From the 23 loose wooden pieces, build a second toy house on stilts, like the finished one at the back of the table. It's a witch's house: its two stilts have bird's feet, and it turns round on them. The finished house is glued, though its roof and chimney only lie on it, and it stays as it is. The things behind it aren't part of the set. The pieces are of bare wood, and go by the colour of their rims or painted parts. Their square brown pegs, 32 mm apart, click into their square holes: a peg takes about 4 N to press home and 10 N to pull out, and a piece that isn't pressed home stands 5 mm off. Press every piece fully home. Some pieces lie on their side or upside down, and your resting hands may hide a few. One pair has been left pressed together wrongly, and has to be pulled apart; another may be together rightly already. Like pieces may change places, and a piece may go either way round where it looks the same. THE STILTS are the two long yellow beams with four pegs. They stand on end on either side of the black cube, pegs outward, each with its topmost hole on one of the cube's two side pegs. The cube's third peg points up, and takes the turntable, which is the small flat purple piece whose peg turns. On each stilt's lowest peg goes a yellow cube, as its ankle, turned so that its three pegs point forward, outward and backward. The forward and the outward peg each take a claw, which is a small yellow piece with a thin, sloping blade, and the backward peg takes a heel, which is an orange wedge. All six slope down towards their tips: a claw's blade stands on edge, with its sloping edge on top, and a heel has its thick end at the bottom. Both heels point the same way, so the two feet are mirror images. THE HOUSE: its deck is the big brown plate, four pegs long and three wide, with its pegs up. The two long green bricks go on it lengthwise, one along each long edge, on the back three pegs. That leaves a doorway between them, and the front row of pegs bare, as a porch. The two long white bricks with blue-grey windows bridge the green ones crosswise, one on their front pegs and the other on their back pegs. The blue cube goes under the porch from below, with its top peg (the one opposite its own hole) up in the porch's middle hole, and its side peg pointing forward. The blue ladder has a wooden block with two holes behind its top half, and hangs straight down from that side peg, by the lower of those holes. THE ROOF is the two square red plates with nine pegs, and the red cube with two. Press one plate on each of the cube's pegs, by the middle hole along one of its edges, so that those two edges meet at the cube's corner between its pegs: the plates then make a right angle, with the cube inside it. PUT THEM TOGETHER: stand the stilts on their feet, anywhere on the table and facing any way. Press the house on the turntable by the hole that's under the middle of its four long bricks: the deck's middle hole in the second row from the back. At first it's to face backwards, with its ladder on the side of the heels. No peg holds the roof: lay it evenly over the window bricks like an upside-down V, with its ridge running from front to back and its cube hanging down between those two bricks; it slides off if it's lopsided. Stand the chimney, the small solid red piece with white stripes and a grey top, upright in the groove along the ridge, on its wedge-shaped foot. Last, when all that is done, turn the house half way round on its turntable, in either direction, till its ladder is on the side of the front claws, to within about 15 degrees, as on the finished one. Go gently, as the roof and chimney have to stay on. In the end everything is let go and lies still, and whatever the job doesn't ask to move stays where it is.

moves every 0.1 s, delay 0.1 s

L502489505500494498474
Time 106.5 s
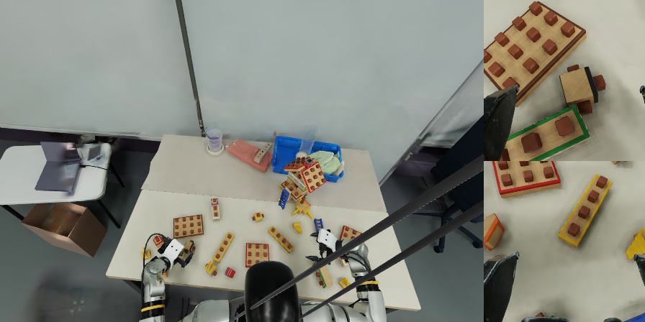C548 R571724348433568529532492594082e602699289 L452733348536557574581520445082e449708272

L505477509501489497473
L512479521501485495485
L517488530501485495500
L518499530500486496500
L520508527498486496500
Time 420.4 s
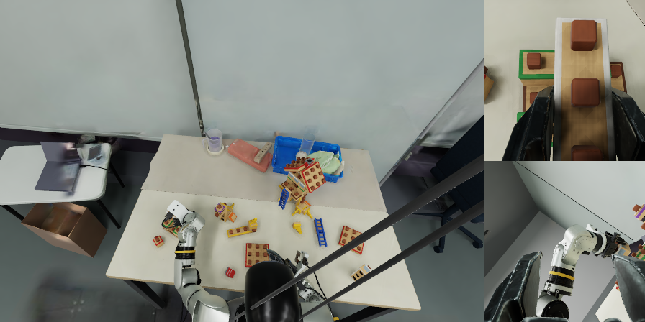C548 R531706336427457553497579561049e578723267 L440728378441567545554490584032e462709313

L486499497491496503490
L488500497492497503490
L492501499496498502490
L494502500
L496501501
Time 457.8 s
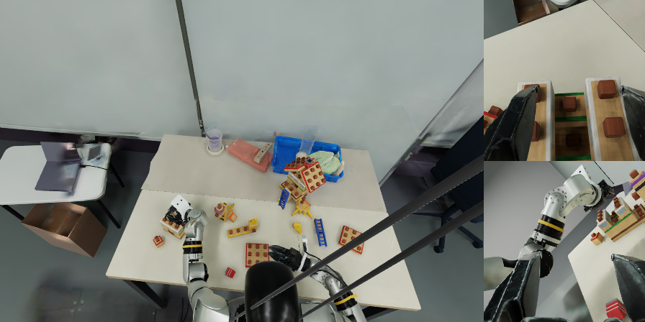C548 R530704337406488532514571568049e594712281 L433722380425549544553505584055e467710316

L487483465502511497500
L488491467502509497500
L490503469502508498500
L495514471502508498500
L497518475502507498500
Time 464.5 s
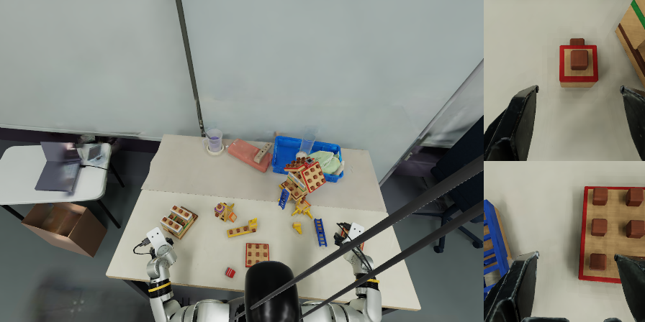C548 R615740366520573566592510462054e600701291 L425739353455572553578501563055e452713289

R513493497499504495500
R511492496499504496500
R509491496500504496500
R509490496500503496500
R508491495500503496500
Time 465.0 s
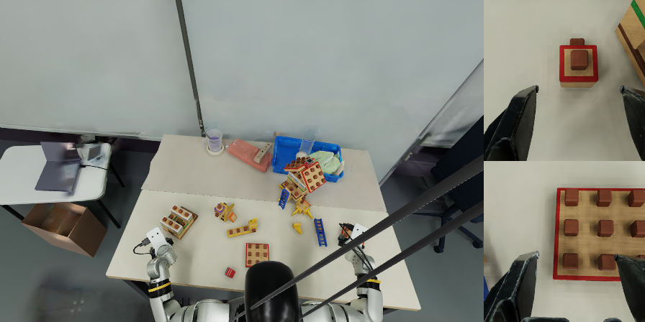C548 R619739363528573563590503456054e601700291 L425739353455572553578501563055e452713289

R507491496500503497500
R504492499
R503493501
R504495501
R503494502
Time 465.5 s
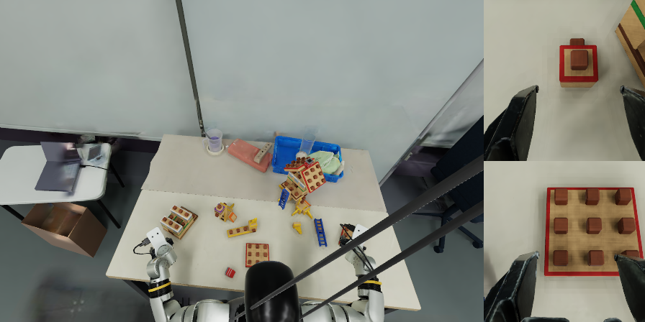C548 R620738362531573561589501454054e601700290 L425739353455572553578501563055e452713289

R503494502
R503496501
R502497501
R501498501
hold
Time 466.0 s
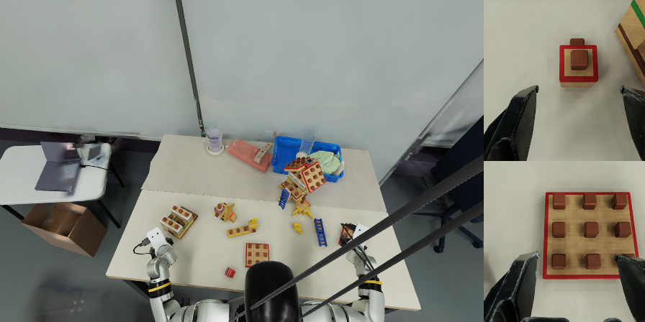C548 R621737362531572562589501454054e601700290 L425739353455572553578501563055e452713289

hold
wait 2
R504506505 L497507505
R508512511501500499500 L494513509
R510518513 L490518510500500500500
R509520510 L490517508
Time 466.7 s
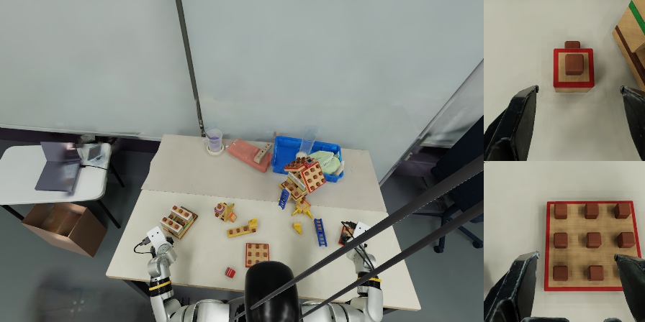C548 R622738365531571563589502454054e600700292 L425741355457572554578499563055e452713290

R507518507 L491514507
R504512505 L494509504
R502510504 L494506503
R501510504 L494505503
R501510505 L494506504
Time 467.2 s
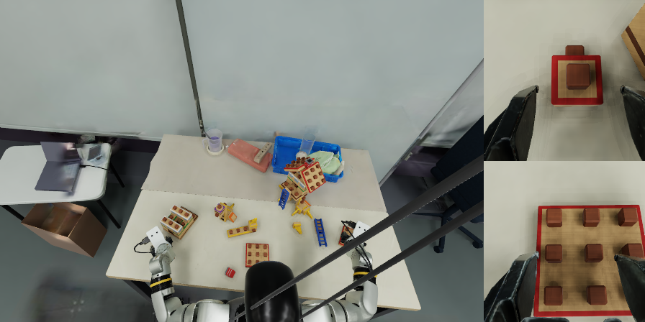C548 R625743368532571562588501453054e599701297 L423746357457572555578499563055e452713291

R501508505 L495505503
R501508504 L494505503
R501508505 L494505504
R500507504 L495504503
R499505502 L497502501
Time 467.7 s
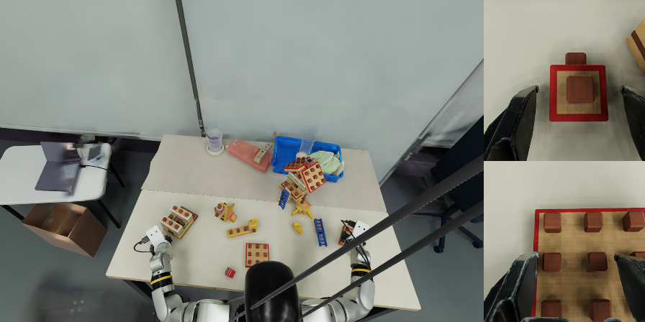C548 R626745370532571562588501453054e597702300 L421749359457572555578499563055e452712293

R498504501 L497501500
R497502502500499500460 L498500500499500502460
R497503501500499500460 L498500500499500502460
R497502501500499500460 L498499500500500502460
R498502501500499500460 L498500500500500501470
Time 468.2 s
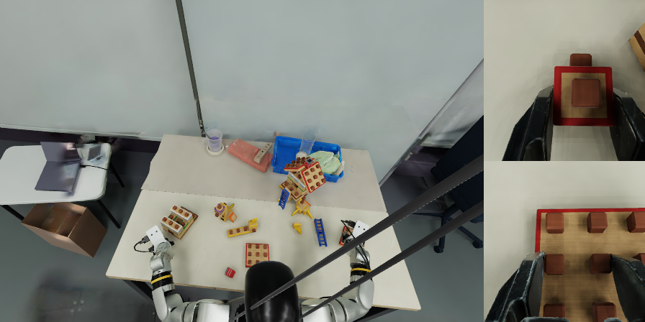C548 R626746370532571562588501453045e597702300 L421749359457572554578500563031e452712293

R498502501500499500460 L499500500500500501470
R498502500 L499500500500500500470
R498502500
R498502500
R499502500
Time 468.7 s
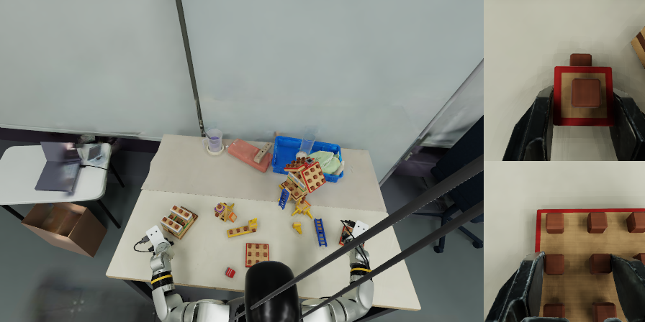C548 R626746371532571563588501453045e597702300 L420749359456572554578500563031e452712293

R499502499
R499502499
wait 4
R498490499 L501488499
R496478500 L501477499500501500490
R484473498503495505490 L509469495503509501490
R474470499507490508490 L516470490506515502490
R477476500507491507490 L515479491506513502490
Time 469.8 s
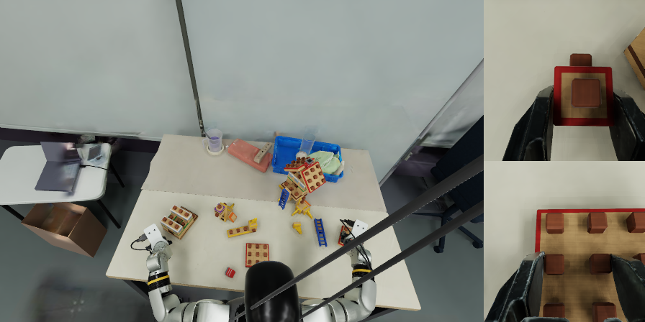C548 R622743369527573563590503457045e598701298 L420742357457570557580501560031e450711291

R472476503508490508490 L523481496507515502490
R469476501509489510490 L529483496508516502490
R476480500507491508490 L525487496506514502490
R473478501508490509490 L528487499507514502490
R469477500508489510490 L532489499508516502490
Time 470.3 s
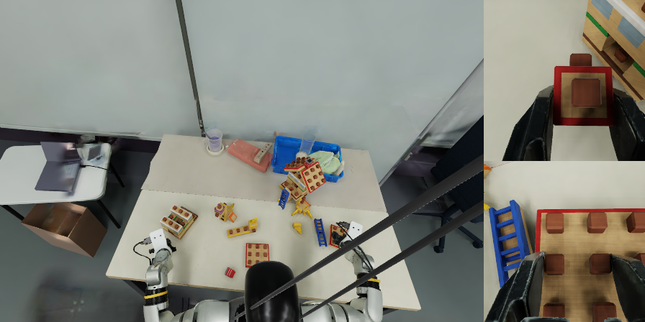C548 R609738368507570571594519472045e601700291 L429735354468563571591501541031e449710281

R475480500507491508490 L525491499506512502490
R473478501508491508490 L526491500507513502490
R470478499508489510490 L531492499507515503490
R475482499507491509490 L526495498505512503490
R473481499507491509490 L528495499506513503490
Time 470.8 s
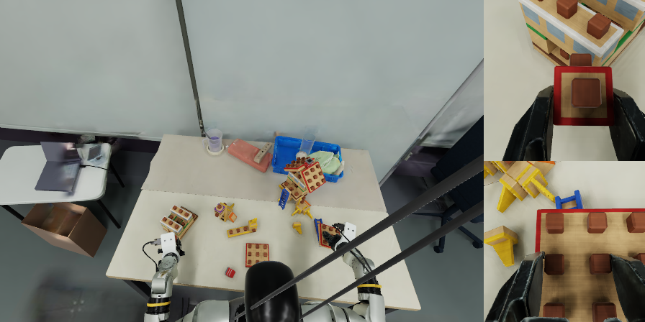C548 R596733366486564575593534489045e601700287 L442731354482555582598502520031e450710274

R468480498507490511490 L531495499506515503490
R473483498506491509490 L526497497505512502490
R473482498507490510490 L528496498506513502490
R469481497507489511490 L532496498506515502490
R475483498506492509490 L526497498505513502490
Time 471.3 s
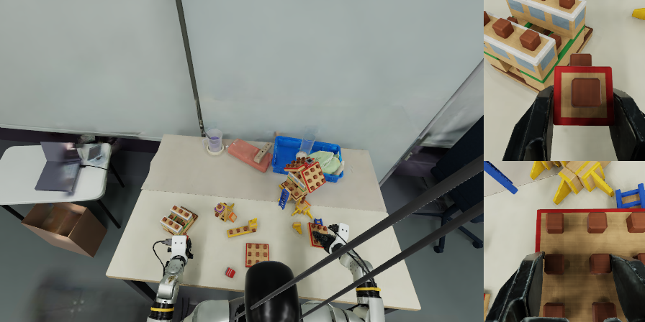C548 R583728364466556576588548505045e601702285 L453729354497547588600505500031e450710271

R473483497506491509490 L527496498505513503490
R469482496507489511490 L531496497506515503490
R474485497506491510490 L526497497505512503490
R473485497506491510490 L527497497505513503490
R467483496506489511490 L532496497505516503490
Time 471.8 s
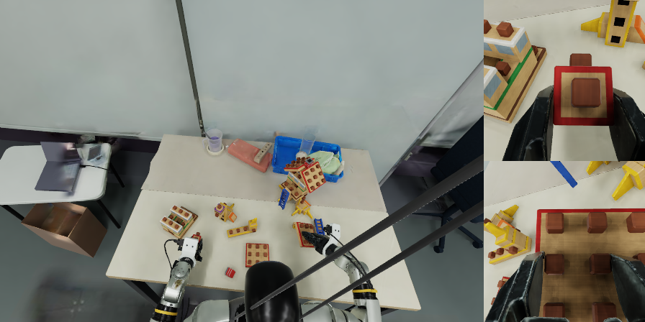C548 R571723362447544573578559520045e599704285 L465726354514539591597510480031e451710269

R473483497506491510490 L526498496504513502490
R472483497506491510490e493511505 L528497496505513503490
R468482496507489512490e491513506 L532496496506515503490
R473484497506491509490 L526497497504513502490
R475487496505491508490 L528496497505513502490
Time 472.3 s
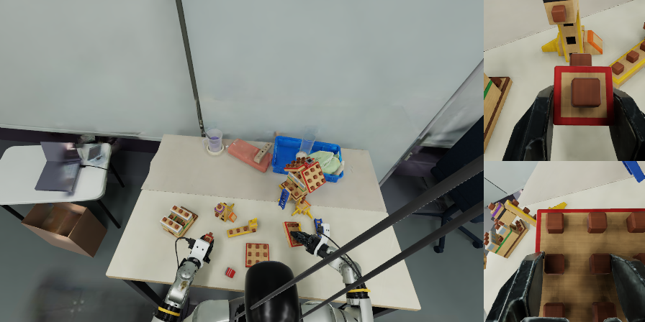C548 R557718360431529566563569536045e596709287 L477724354532533589590518461031e450709270

R468486494506489511490 L532496496506515503490
R474487496505491509490 L526498496505512502490
R473486496506491509490 L528497496505514502490
R469485495507490511490 L533496496505516503490e496498513
R473487496506491509490 L526498497504512502490e496498511
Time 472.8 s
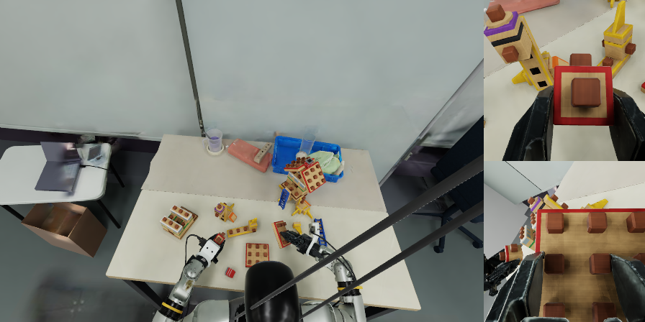C548 R545714358419514557547575548045e593713289 L489721354549527583580526445031e450710273

R475489496505492508490 L527499496504513502490
R474490496505492508490 L532498496505515502490
R476494496504494507490 L540496496507519504490
R483499498503497503490 L538498495506519504490
R491500499 L526502495503513503490
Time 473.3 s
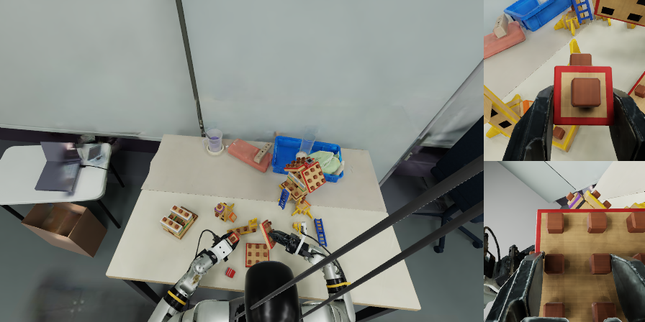C548 R533711356412501548531577556045e588717293 L503718353567522571562537431031e449710281

R495498499 L522502495502511502490
R498496500 L521501496502510501490
R499496501 L521499498502510501490
R499495500 L517500497501508500490
R500495500 L512501497501505500490
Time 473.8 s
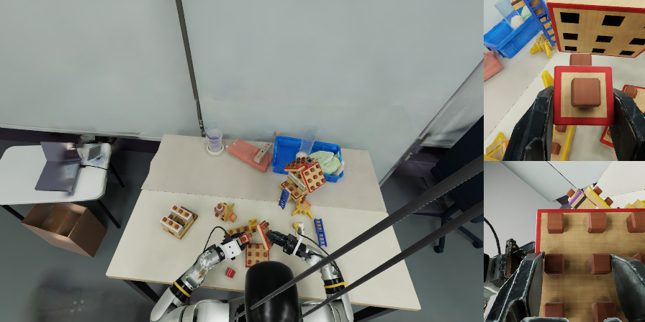C548 R532712356412501547531576557045e587718293 L513717353577521560547544424031e450711288

R500495500 L511501498501504500490
R500497500 L510500499501504500490
R500497500 L510499499501505500490
R500498501 L510500498500504499490
L511499498501504499490
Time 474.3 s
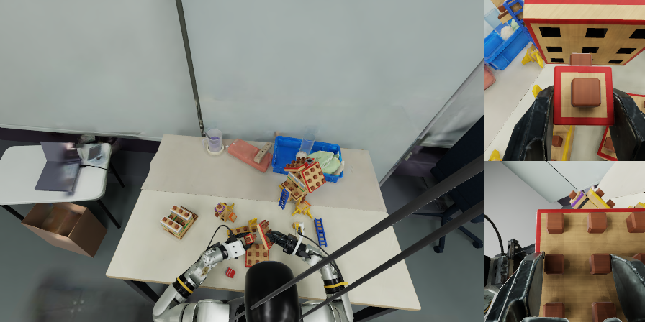C548 R531711356412500547531576557045e587718293 L517717352581521555541546422031e451711292

L509500498500503499490
L505500499
L503500499
L502500499
L502500499
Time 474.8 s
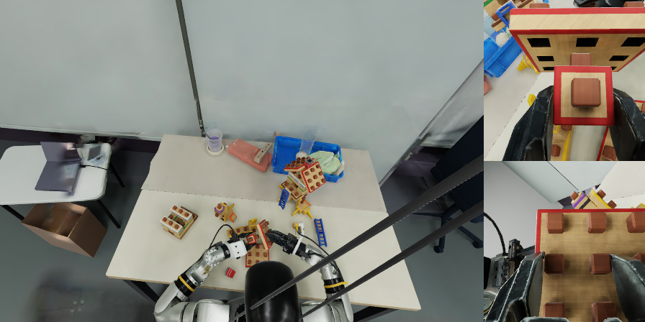C548 R531711356412500547531576558045e587718293 L519716352582521552538547421031e452712293

L502500500
hold
hold
hold
hold
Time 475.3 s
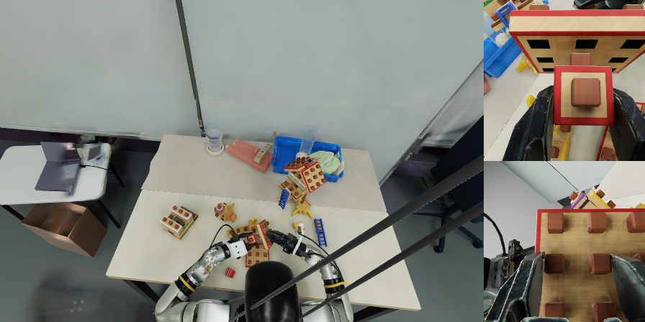C548 R531711356412500547531576557045e587718293 L519716352583521552539547420031e452712293

R498500501500500502490
R495500502500499503490
R492501502500498504490
R493502501500498503490
R496502500
R498501500
R498501500
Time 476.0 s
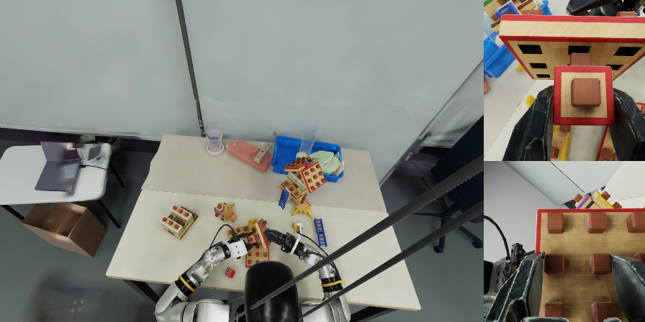C548 R530711356411496546527577558045e586719294 L519716352583521552539546420031e452712293

R498501500
hold
hold
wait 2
R501500499500501498490
R502500499500502496490
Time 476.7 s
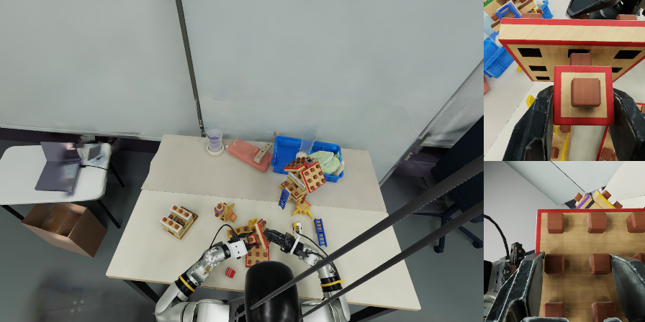C548 R529711357411496546526577558045e586719294 L519716352583520552539546420031e452712293

R501499498500501497490
R502499498
R501500498
R500501498
R499501498
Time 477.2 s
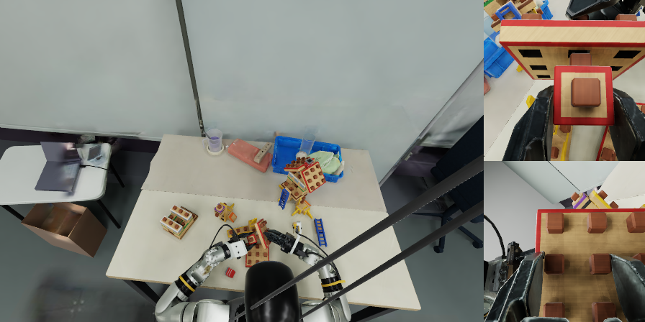C548 R529711357412499547529576558045e586719294 L519716352583520552539546420031e452712293

R498501498
R497501498
R497502498
R496503499
R496503499
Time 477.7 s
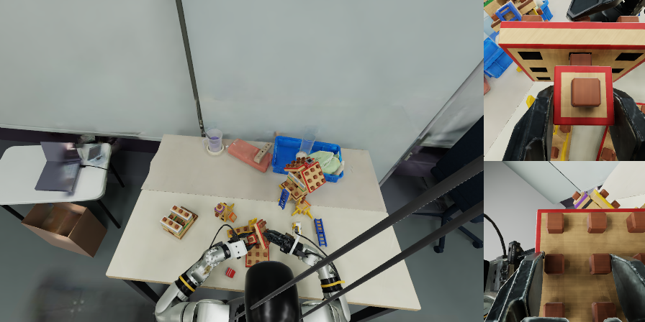C548 R529711356411498546529576558045e586719294 L519716352583520552539546420031e452712293

R497504498 L501499499501501500490
R497504498 L503497499
R497504497499500499490 L503495499502502499490
R497504497 L504494498502502498490
R495505496 L504495498502502498490
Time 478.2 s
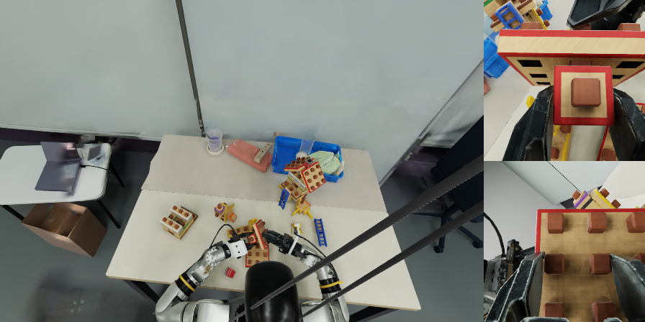C548 R528712356412498547529576558045e585720293 L520716352583521552538547420031e452712293

R493506496 L503495498
R493507496499498498490 L504493497502502498490
R493507495499497498490 L506491496503502498490
R493507494498497498490 L507490496503503497490
R494507494498497498490 L507488496504503497490
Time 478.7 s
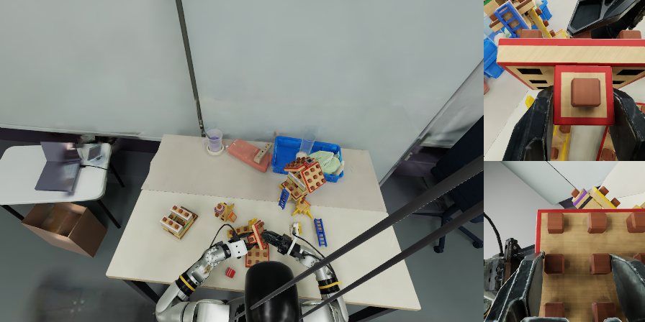C548 R527713356412499547530576558045e584720293 L520717352583521552538546420031e452712294

R493506493498497498490 L508486496505503496490
R493507493497497498490 L509485495505504496490
R492508493497497498490 L510483495505504495490
R491509492497496498490 L510483494505505495490
R491510491496496497490 L511482493506505495490
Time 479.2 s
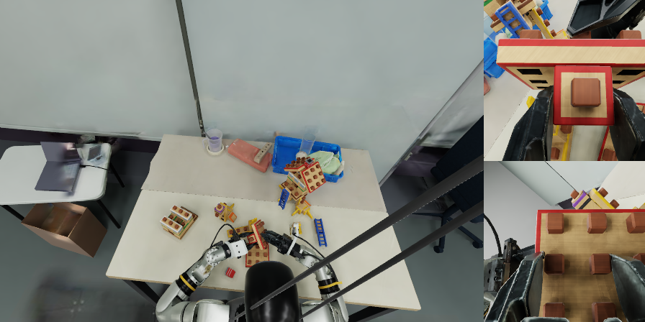C548 R527713356412499548531575558045e584720293 L520717352583521552539547420031e452712294

R490511490496495497490 L512480492506506494490
R500500500500500500490 L500500500500500500490
hold
L501498500
R498502498 L502498499
R499502499499499501490 L500500500500500500490
R501501501499500502490 L498502500499499500490
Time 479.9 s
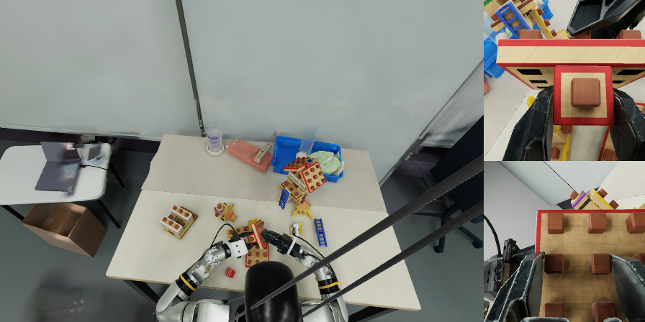C548 R527713356412499548531575558045e584720293 L520717353583521552539547420031e453712294

R502499501 L497503501
R503497502 L497504501499499501490
R503497502 L497503502
R502497502 L497503502
R502496502 L497502502
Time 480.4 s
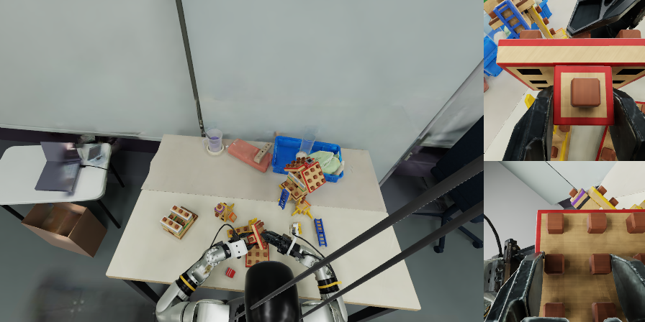C548 R527713356412499548530576557045e584720293 L520717352583521552539546420031e453712294

R502496502 L497502502
R502496502 L497502502
R502496502 L497502502
R502497502 L497502501
R502497502 L497502501
R500499500 L499500500500499500519
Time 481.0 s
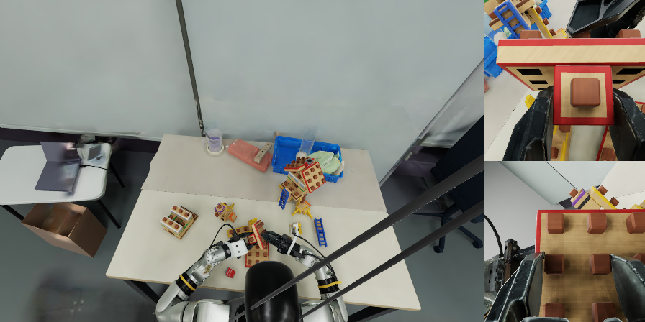C548 R527713356412499547530577557045e584720293 L520717352583521552538546420031e452712293

R499500499 L501497500501500499519
L492494493501500499516
R497504496 L485489485502502498500
R497505497 L487496480497505501505
R497505497 L495500481494508503505
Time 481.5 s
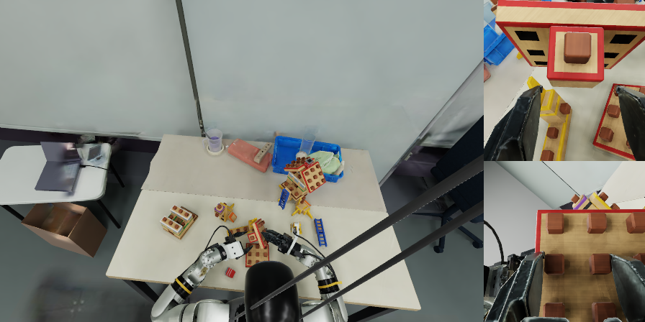C548 R527712357413497549529576558045e584720293 L514719351581525554539545420050e450710291

R504497495 L505508486489510506500
R510489492 L511514489485510509500
R524488489499499497490 L515515491485510509500
R533492488500500496490 L513519490484509509500
R533497490501501495490 L511517490486508507500
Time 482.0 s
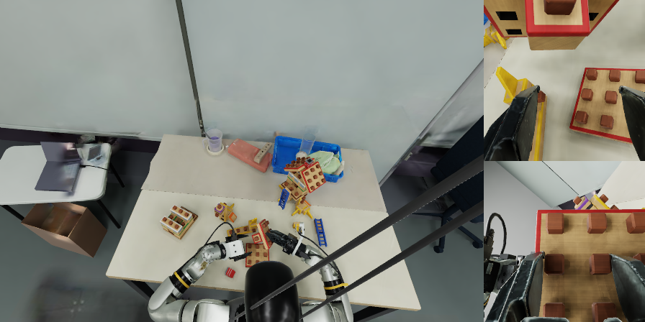C548 R533709355413499549531576557045e588717291 L515722347582543539524536410053e449706296

R533498490501502496490 L511516492487507507500
R533499491501502495490 L511514493487507506500
R533500492501502495490 L511512493488507506500
R523500495501501497490 L508510494491505504500
R520503497500502497490 L508510494491506504500
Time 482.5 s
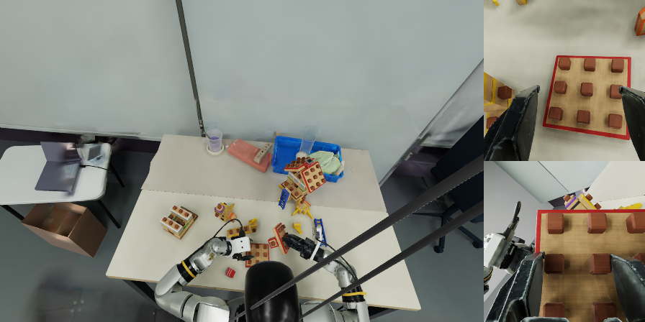C548 R547708351414503550537572558045e595711284 L519729346578558523513521403053e452705304

R519504497500502497490 L509509495491506504500
R519505497499502496490 L510508495492506504500
R517504498500502496490 L509508494492505504500
R512504499499502497490 L507505495495505502500
R511504500499502498490 L507504496495505502500
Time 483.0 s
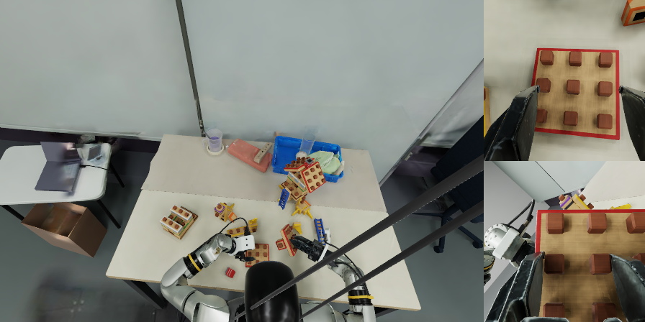C548 R553708349414505551540570559045e597708282 L521733345574566511507510401053e455704310

R510504500 L507504497495505503500
R511505499499502497490 L509504497495505503500
R511505499499502497490 L508506497494505504500
R510504499499502497490 L507505497495505503500
R508503500 L505502499498503501500
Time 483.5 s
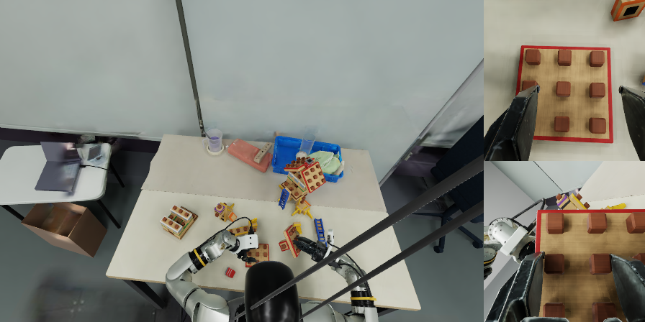C548 R556708348415506552541570559045e598707281 L523736344571571501501501400053e458704314

R506503501 L504500499
R505503501 L505497499
R504504501 L505497499
R504504501 L505497499
R504504501 L505497498
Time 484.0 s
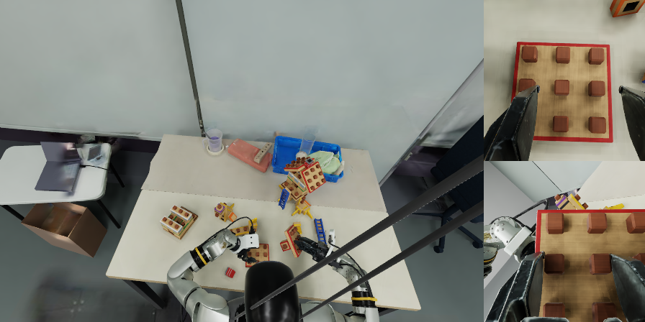C548 R557708348415506552541570559045e598707280 L523736344570572500501499400053e459703315

R503503501 L504497499
R502502500 L503498499
L502498500
hold
hold
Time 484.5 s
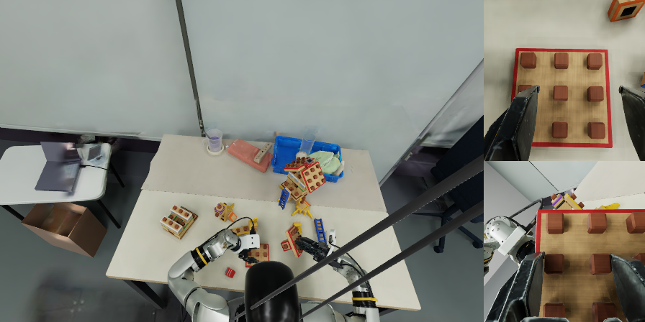C548 R558709349416508553543570558045e598707280 L524736344571571499499499400053e459704315

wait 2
L506506499500501500500
L512513498
L514518498
L511518499500500501500
L508517500
L504512500
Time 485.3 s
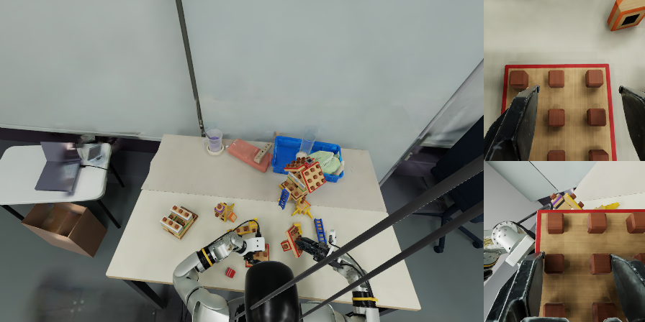C548 R558709349416508553543570558045e598707280 L529740343571570498497500400053e463707316

L503510500
L503509500
L505510499
L503509500
L503509499
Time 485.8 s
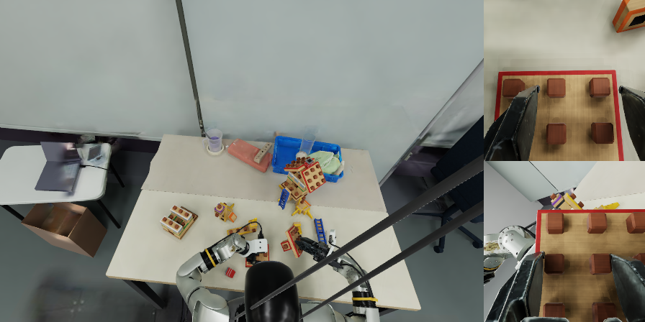C548 R558709349416508553543570558045e598707280 L532743343571570498497500400053e465708316

L503509499
L503507499
L501505500
L500504500
L499503500499500500460
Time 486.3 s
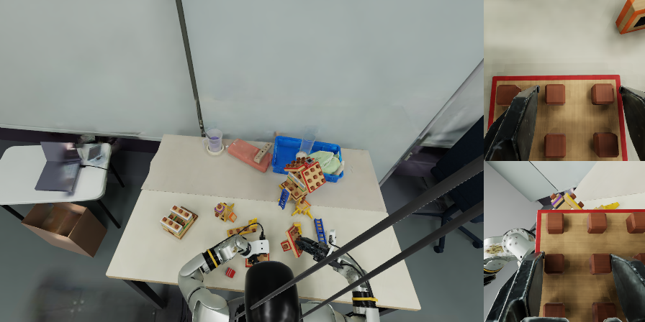C548 R558709349416508553543570558045e598707280 L533745343571570498497500400053e466709317

L500502499499500500460
L499502499499500500460
L499502499499499501460
L499502499499500501460
L499502499
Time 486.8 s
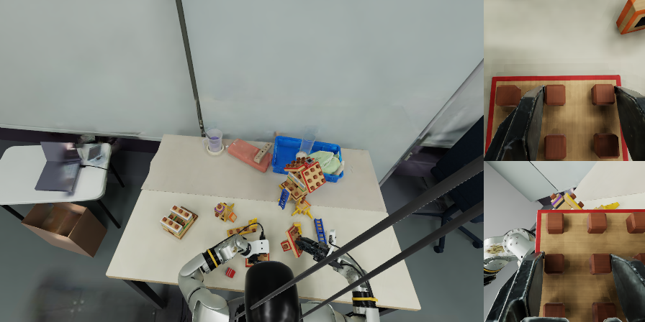C548 R558709349416508553543570558045e598707280 L533745343571570498497500400045e466709316

L499502499
L499502499
L499502499
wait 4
L499490500500499500490
L498478500501500499490
L493468500508500494490
L491460502515501488490
L490458501519502485490
L489456502521503484490
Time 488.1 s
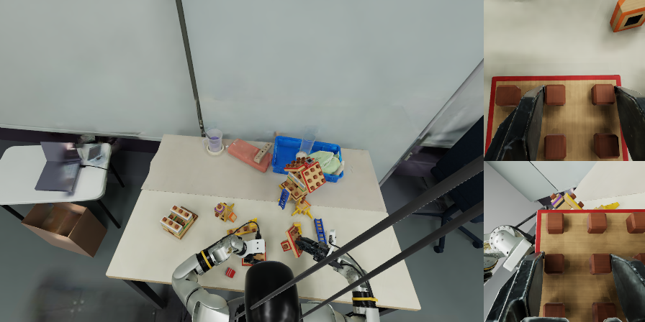C548 R558709349416508553543570558045e598707280 L529738342573568504498507400045e461707314

L488456503522503483490
L487456503523502483490
R487503505502503503490 L487457503523502484490
R473507510504506506490 L486456502523502485490
R462509513506507507490 L487459502522502486490
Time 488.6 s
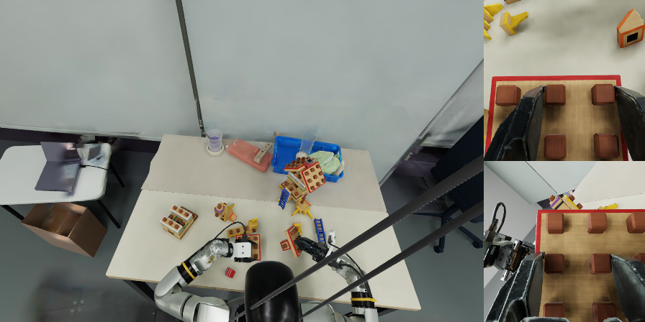C548 R556710350417506556543570557045e596709280 L521725342585549518501534406045e451705302

R459509513506507507490 L488463502520502488490
R461509512506507506490 L490468502517502489490
R471506508505504504490 L492477503512501493490
R474505506504503503490 L492480503511501494490
R476503506504503503490 L492481502510501495490
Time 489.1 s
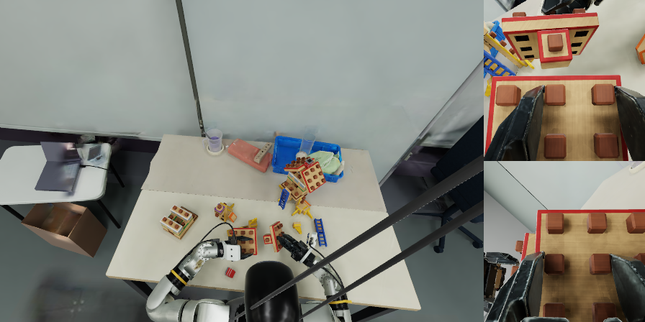C548 R542714355424494565542571557045e585721280 L517714343592531525506552415045e447704295

R475503506504503504490 L491482502510500495490
R478502504503502503490 L492484502509500496490
R482502503502501502490 L493486501508500496490
R485500502 L495489501506500497490
R486499502502500502490 L498494502504501499490
